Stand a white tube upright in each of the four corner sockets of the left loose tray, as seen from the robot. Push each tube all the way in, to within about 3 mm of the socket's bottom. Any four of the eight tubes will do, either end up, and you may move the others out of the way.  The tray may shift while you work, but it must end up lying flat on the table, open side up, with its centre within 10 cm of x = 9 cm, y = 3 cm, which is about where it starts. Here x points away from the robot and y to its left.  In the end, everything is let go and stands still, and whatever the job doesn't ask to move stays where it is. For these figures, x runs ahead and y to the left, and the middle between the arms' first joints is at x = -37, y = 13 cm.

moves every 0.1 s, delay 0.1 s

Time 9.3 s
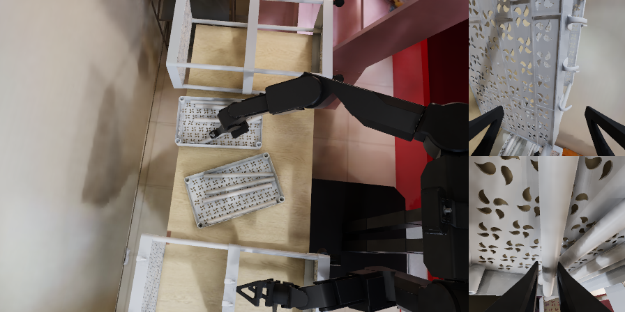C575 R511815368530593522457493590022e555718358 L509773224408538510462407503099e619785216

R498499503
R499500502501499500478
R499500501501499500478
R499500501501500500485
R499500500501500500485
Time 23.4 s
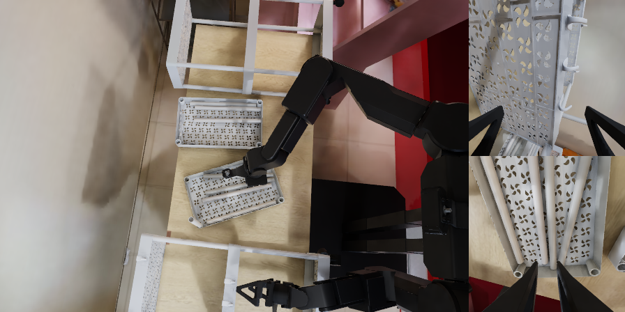C575 R521796312503600491487509599024e560713369 L509773224408538510462407503099e619785216

R506515518506505491500
R505514510504504490500
R505513505503503489500
R503514506504503491500
R505513507504503493500
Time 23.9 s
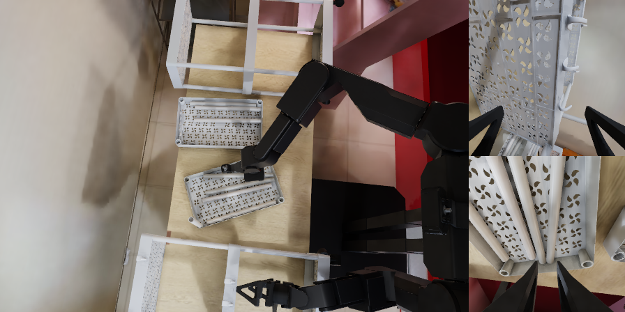C575 R522802318519598498495503600024e558714365 L509773224408538510462407503099e619785216

R506513505503502494500
R505511503502502494500
R504511502502502494500
R504510502502502495500
R504509503501501496500
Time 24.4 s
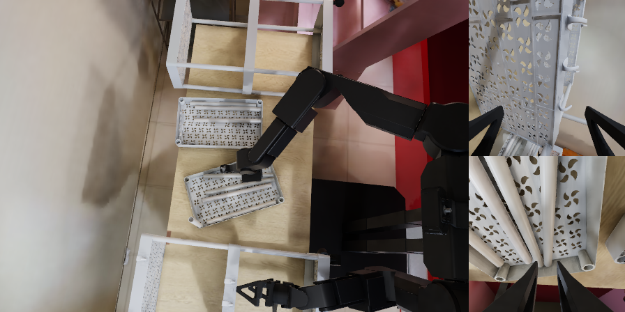C575 R523806319526596500498500600024e556716362 L509773224408538510462407503099e619785216

R504508503
R504506503
R504504501
R504502501
R504502501
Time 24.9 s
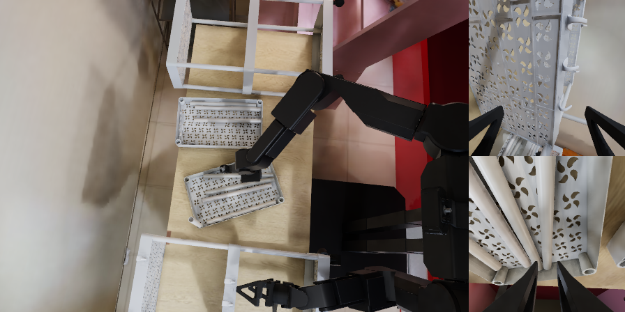C575 R523808319527596500498500600024e555717361 L509773224408538510462407503099e619785216

R504502501
R504502501
R504502501
R504502501
R504502501
R503501501
R502501501
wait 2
R501507500
R501513500500499500500
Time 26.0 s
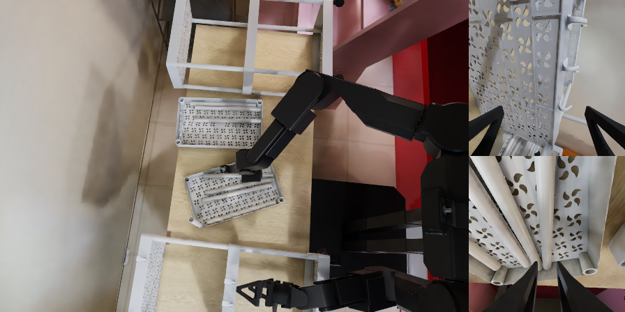C575 R523809319529596500498500600024e555718360 L509773224408538510462407503099e619785216

R502518500
R502519501
R500516502
R499514502
R499509502
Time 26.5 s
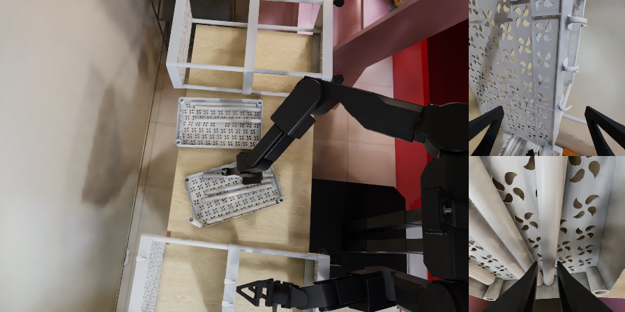C575 R524817319530596500497501600024e555722358 L509773224408538510462407503099e619785216

R499506501
R499503501
hold
R500501501501499500476
R500501501501499500476
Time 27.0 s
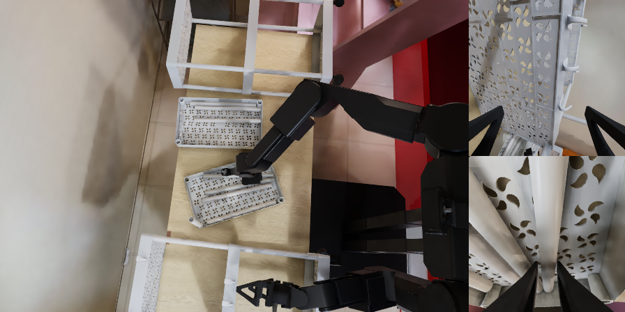C575 R524818319530595500498501600015e555723357 L509773224408538510462407503099e619785216

R499500501501500500486
R499500501500500500486
R499500500500500501486
R497490499500500503490
R495480497500500505490
R494466495499498513490
R493455497498498519490
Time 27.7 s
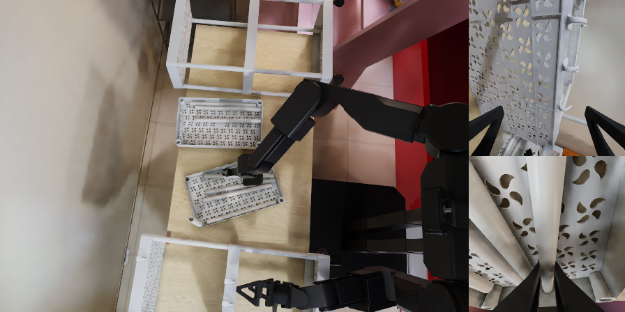C575 R524816318523597503499498600015e556721359 L509773224408538510462407503099e619785216

R488450497497497521490
R484453493497496521490
R477459489497497520490
R468462491497497521490
R461468495497498521490
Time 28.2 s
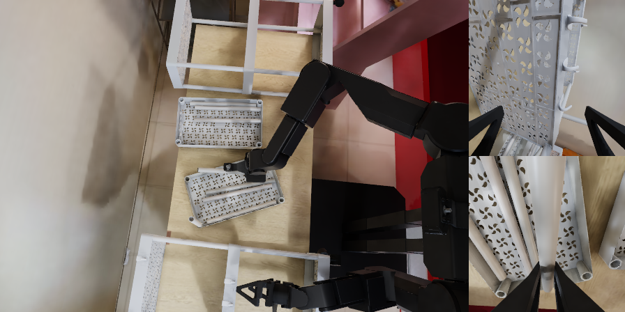C575 R515800317488599501497499600015e560716368 L509773224408538510462407503099e619785216

R461472497498500519490
R472480500499500513490
R471483499499500514490
R462483499499501518490
R471487501499501512490
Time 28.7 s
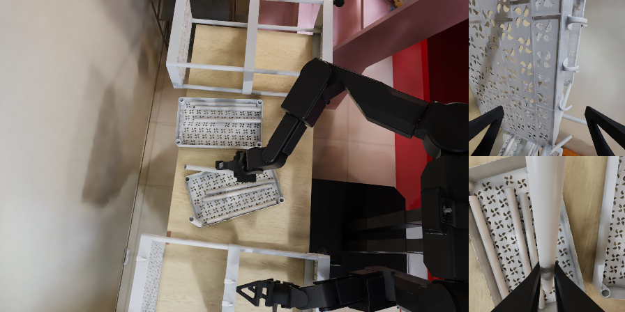C575 R499791317460592499497499600015e560715368 L509773224408538510462407503099e619785216

R473492498499501512490
R467492497499500517490
R476494498499501511490
R474493500499501511490
R465490499499501517490
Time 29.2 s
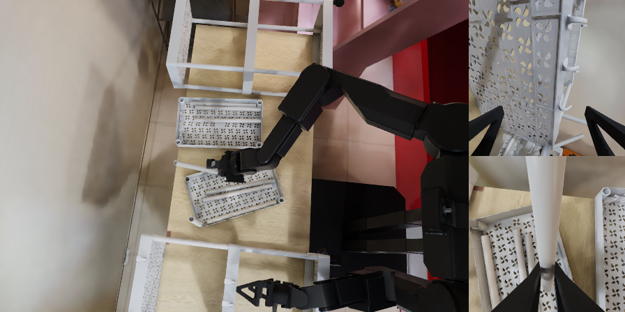C575 R486788315440580498496500600015e559719366 L509773224408538510462407503099e619785216

R474494500499502511490
R475497499499501510490
R466493500499501516490
R474495502499502511490
R477498502500502510490
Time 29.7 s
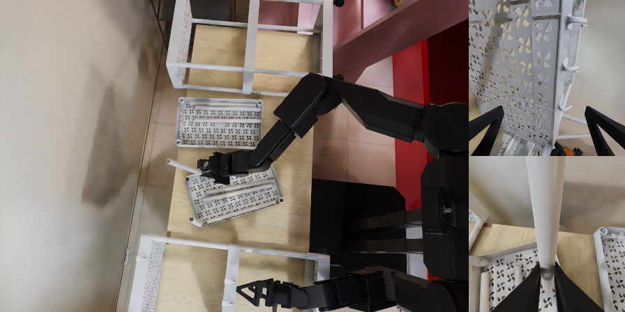C575 R473786314424565497496500600015e558723362 L509773224408538510462407503099e619785216

R473495502500501514490
R475497501499502511490
R480500502499502511490
R482500504500502512490
R486504505500502510490
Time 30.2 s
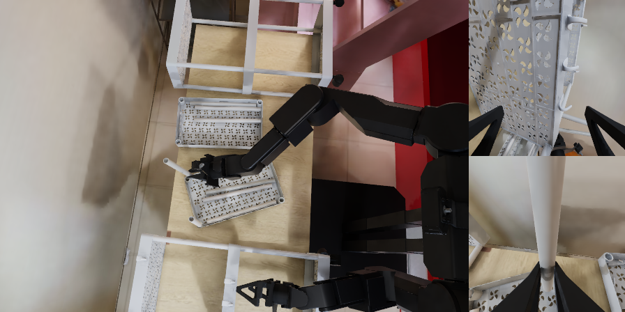C575 R461785313411545497496500600015e557728356 L509773224408538510462407503099e619785216

R490503504500501507490
R492502504499501507490
R491500504499501508490
R493504503500502507490
R496503502500501505490
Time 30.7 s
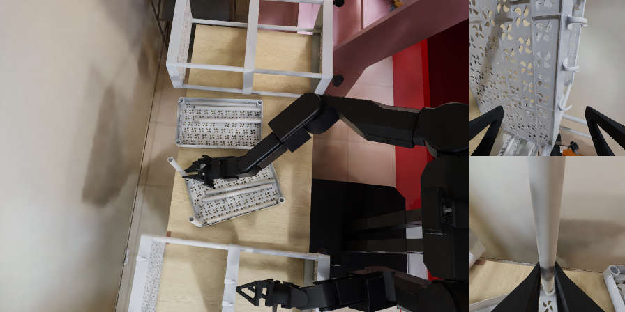C575 R458787313406534497496500600015e557733352 L509773224408538510462407503099e619785216

R498503502500501503490
R497501504
R497501502
R498499500
R498498501
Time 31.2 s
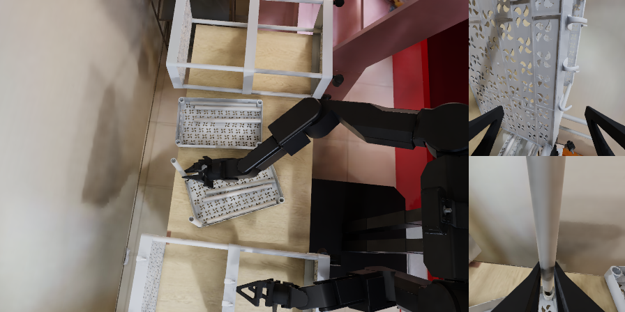C575 R458790313405531498497499600015e558735350 L509773224408538510462407503099e619785216

R498497501
R498497501
R499497500
R499497501
R499496500
R499496500
R498496500
R498496500
R498496500
R498496500
R498496501
R498496501
R498496501
R498496501
R498496501
R499497500
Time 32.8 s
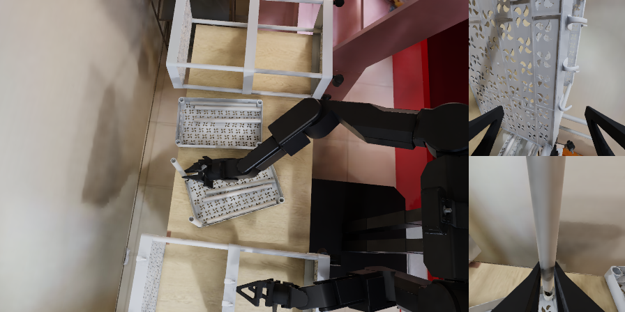C575 R457790314405530498497499600015e558735349 L509773224408538510462407503099e619785216

R499498500
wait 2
R501500501
R502502502
R503505502
R504508503
R503510504
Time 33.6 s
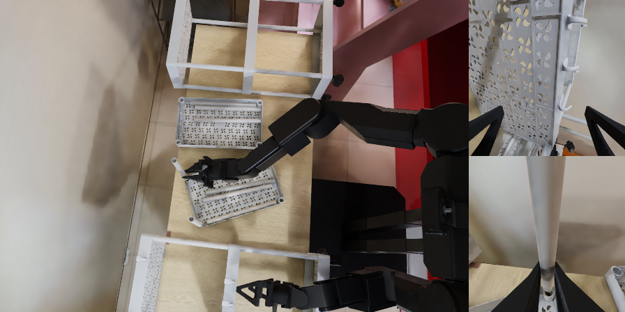C575 R458791313405530497497500600015e558736349 L509773224408538510462407503099e619785216

R501511505
R500510503
R500508500
R500506499
R500506501
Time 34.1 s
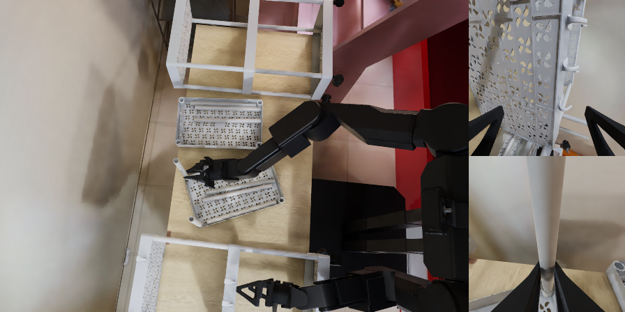C575 R458794314405530497497500600015e558737348 L509773224408538510462407503099e619785216

R499505502
R500504501
R500503500
R500504500
R500505501
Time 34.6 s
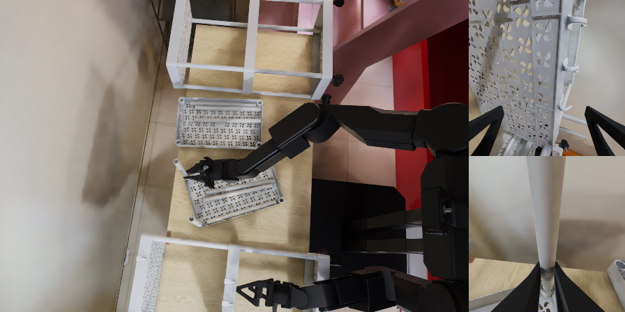C575 R458796314405530498497499600015e558738347 L509773224408538510462407503099e619785216

R500506501
R501509502
R503511502
R503509502
R504510503500501498490
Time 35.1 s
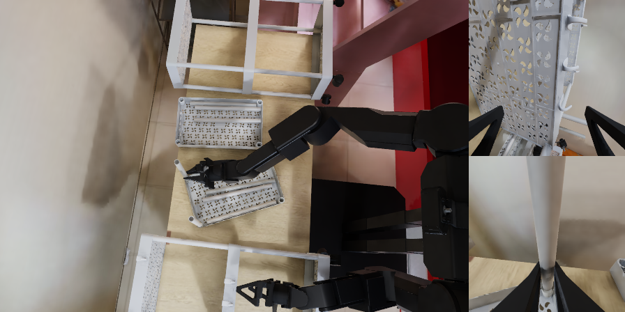C575 R458798314404529497497500600015e558739345 L509773224408538510462407503099e619785216

R505513504500501497490
R505513504501501497490
R507515504501501496490
R508517504501501496490
R508517505501501497490
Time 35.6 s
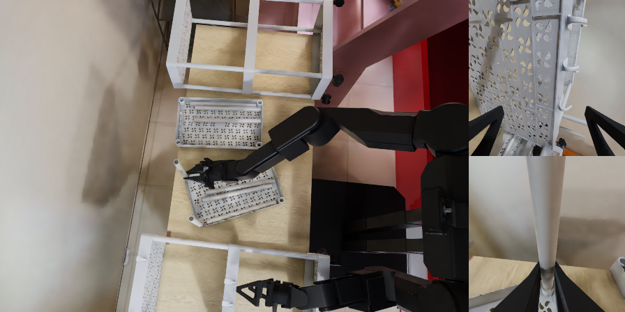C575 R458799314405530498497500600015e558739345 L509773224408538510462407503099e619785216

R507516505500501497490
R508518506501501496490
R509520506501501496490
R509520506501501496490
R509519506501501496490
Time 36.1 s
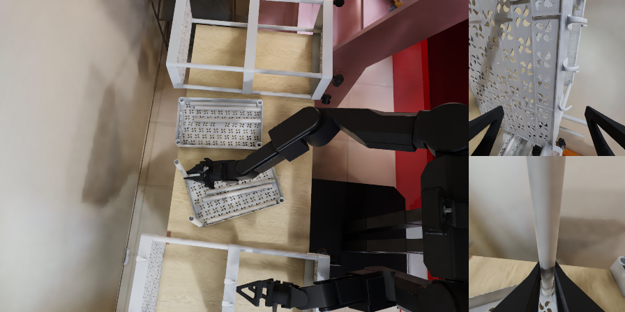C575 R458799314404529498497500600015e558739344 L509773224408538510462407503099e619785216

R510519506501501496490
R510519506501501496490
R510520506501501496490
R510519506501501496490
R510520506501501496490
R510519506501501496490
R511522507501501496490
R512525507501501496490
R514527509501501495490
R514528508501502495490
R514528508501502495490
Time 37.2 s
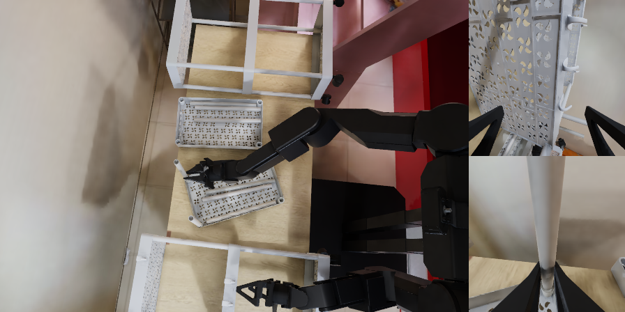C575 R457799314404529497497500600015e558740344 L509773224408538510462407503099e619785216

R514528508502501494490
R515528508502501494490
R515528508502501494490
R515527508502501494490
R515527508501501494490
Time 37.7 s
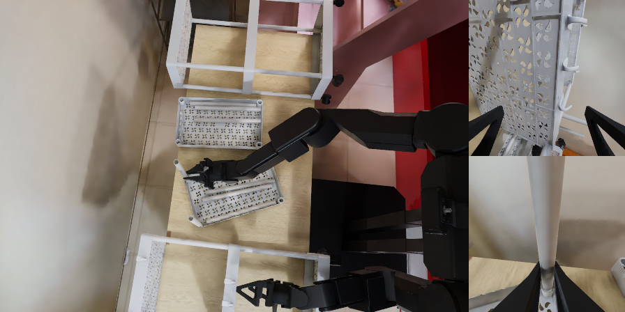C575 R457799314404528497497500600015e558740344 L509773224408538510462407503099e619785216

R515527507501501494490
R515527506501501494490
R507514503501500497490
R500502501500500500490
R500501503500501500523
R501501504500501499523
R502500503500500499519
R503498502
R508497499
R514497499
